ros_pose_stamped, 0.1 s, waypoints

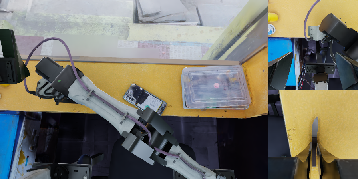R 276 208 16, -1 33 -95, 100 2 0, 10. L 272 297 311, 49 1 -87, 2 -100 -1, 87. Camera 130 -2 703, 27 1 -96, 3 -100 0
right_pose: {position: {x: 0.2759, y: 0.2082, z: 0.0162}, orientation: {x: -0.692, y: -0.703, z: -0.115, w: 0.119}}
right_gripper: {position: 0.0097}
left_pose: {position: {x: 0.2725, y: 0.2970, z: 0.3110}, orientation: {x: -0.967, y: -0.006, z: -0.255, w: 0.006}}
left_gripper: {position: 0.0870}

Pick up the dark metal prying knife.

right_pose: {position: {x: 0.2743, y: 0.2023, z: 0.0244}, orientation: {x: -0.697, y: -0.698, z: -0.115, w: 0.119}}
right_gripper: {position: 0.0000}
